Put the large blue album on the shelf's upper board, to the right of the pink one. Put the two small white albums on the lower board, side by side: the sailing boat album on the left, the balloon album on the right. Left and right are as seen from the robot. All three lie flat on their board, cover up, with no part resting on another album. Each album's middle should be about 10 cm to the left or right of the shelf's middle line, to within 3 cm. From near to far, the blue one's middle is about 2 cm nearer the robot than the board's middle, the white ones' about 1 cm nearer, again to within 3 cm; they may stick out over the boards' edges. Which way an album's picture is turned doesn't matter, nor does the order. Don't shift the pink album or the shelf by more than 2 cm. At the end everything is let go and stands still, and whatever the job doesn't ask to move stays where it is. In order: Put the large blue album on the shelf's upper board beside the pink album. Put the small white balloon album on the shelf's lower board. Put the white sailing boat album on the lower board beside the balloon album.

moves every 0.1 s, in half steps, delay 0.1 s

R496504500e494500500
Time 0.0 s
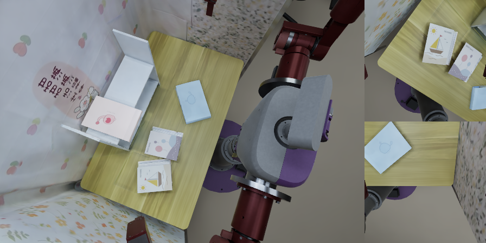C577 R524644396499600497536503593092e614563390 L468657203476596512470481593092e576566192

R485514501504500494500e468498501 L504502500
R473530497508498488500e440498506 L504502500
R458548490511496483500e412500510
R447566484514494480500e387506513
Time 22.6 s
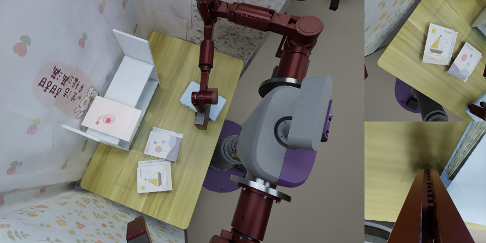C577 R534758317530595493520501598000e524666410 L468657203476596512470481593092e576566192

R514500514e501480508
R502484499
R495470487
R496436491
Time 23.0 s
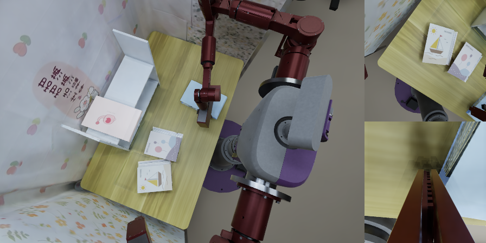C577 R535755318530595493520501598000e524662411 L468657203476596512470481593092e576566192

R499406496
R497440499500500500540e497452499
R498486501500500500540e497478497
R498500501500500500540
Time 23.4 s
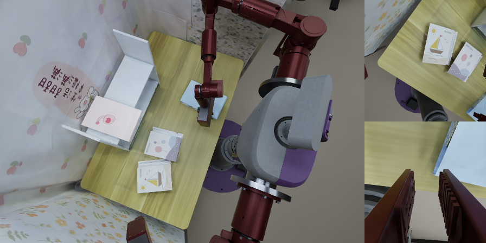C577 R535743317530595493520501598041e524655411 L468657203476596512470481593092e576566192

R500500500500500500540
R500500500500500500540
R500500500500500500518
hold
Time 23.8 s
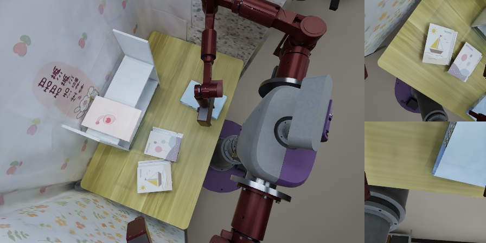C577 R534743317530595493520501598092e524654411 L468657203476596512470481593092e576566192

hold
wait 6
R499502498e499498498
R498504494501504502500e499492496
R498506488500512504500e496484495
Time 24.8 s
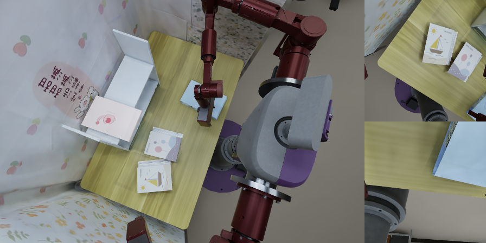C577 R534743316530595493521501598092e523653410 L468657203476596512470481593092e576566192

R495510482500516504500e497476493
R492514479500520504500e495470491
R491518476498526505500e496464489
R488518475497528508500e496456489
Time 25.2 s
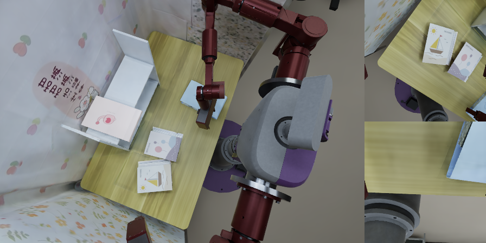C577 R533746312525596487537503593092e522647408 L468657203476596512470481593092e576566192

R488518475497530508500e497452486
R486518475494534507500e498444484
R485518478493536505500e499440481
R484516480493538503500e502438478
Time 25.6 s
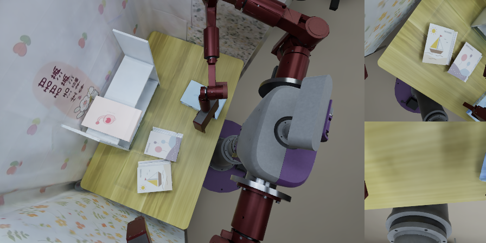C577 R530750305516596476563509577092e522635404 L468657203476596512470481593092e576566192

R483514485490538502500e503434475
R483510489490540502500e507430474
R483506496489540500500e510430470
R484500498488538496500e513432472
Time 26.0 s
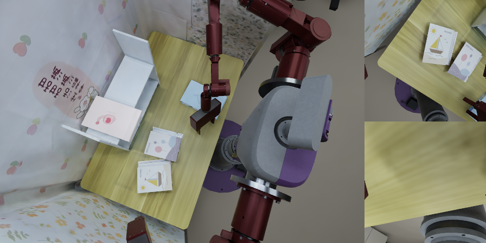C577 R527752303507593465584514553092e524621398 L468657203476596512470481593092e576566192

R483496506487538494500e516430468
R485490510486538492500e519430465
R487486516488536490500e521434464
R488480520489534487500e523438465
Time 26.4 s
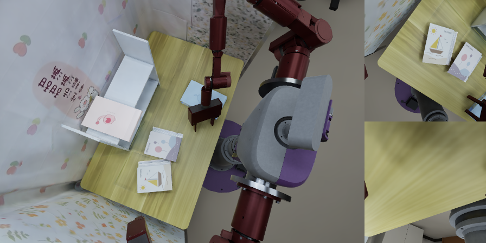C577 R525750304503589455595512528093e527609392 L468657203476596512470481593092e576566192

R491476521489532487500e525440465
R492472523488532485500e527442464
R497468527488526485500e528440457
R493464526490530485500e529448463
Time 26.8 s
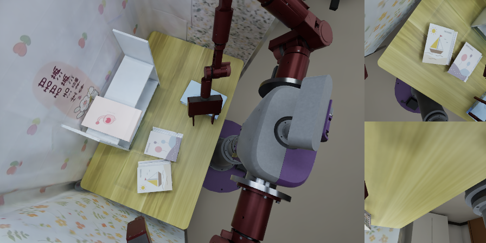C577 R523744309501584446600502504093e532597385 L468657203476596512470481593092e576566192

R496466523490524485500e526458468
R498466522491522486500e525462469
R500468522493518488500e522468474
R498472518496516489500e519474478
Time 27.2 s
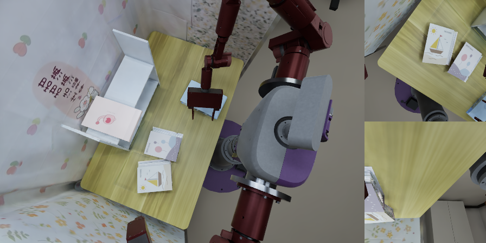C577 R523737313501580440599489487092e537589379 L468657203476596512470481593092e576566192

R499478513495512491500e514480482
R500482511495508493500e509486486
R500490506e508492493
R499496503e503496497
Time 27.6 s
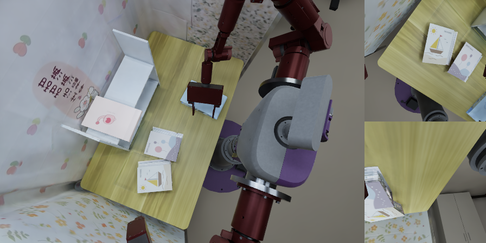C577 R523733315501578438597484481092e540585376 L468657203476596512470481593092e576566192

hold
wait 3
R498500501499506496500e497504503
R500504504490516485500e485516512
R502506510480530471500e471532524
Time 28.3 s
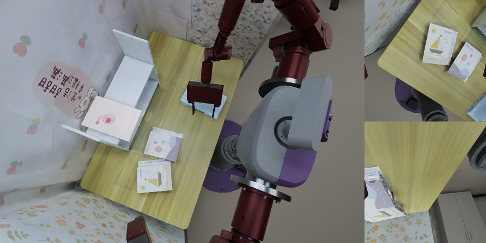C577 R523733316502575434593475474092e537588378 L468657203476596512470481593092e576566192

R501508519476542460500e462546534
R502510527471548451500e457560538
R502512538468552444500e452572542
R504514550467554438500e451582545
